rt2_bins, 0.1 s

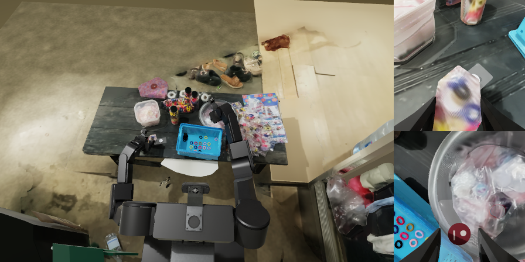R 621 -90 160, 26 23 -94, 57 -82 -5, 39. L 495 295 76, 69 -37 -63, -45 -89 4, 47. Camera -99 -5 1276, 49 1 -87, 5 -100 1

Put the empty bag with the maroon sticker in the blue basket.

0 118 137 129 130 127 141 164 127 123 134 128 128 114 143
